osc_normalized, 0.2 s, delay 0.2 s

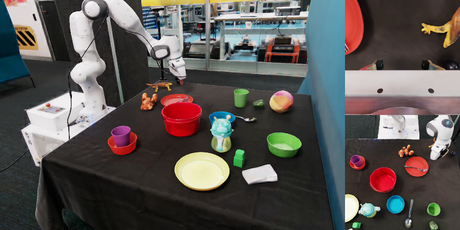R 411 314 78, 11 11 -99, -71 70 0, 74. Camera 992 -922 541, -41 79 -46, 90 43 -6

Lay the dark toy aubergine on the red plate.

[-0.044, 0.095, 0.001, 0.027, -0.026, -0.069, -0.84]
